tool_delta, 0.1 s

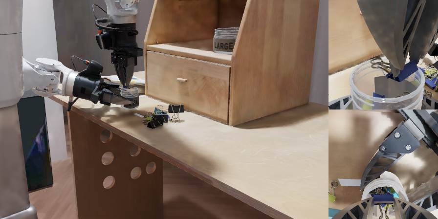R -112 237 1025, 0 100 0, -66 0 75, 18. L -103 288 1035, 96 26 -9, -9 0 -100, 50. Camera 323, 0 29 96, 100 1 0

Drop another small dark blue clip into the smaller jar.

R500493494500499498540 L500500500500500500459
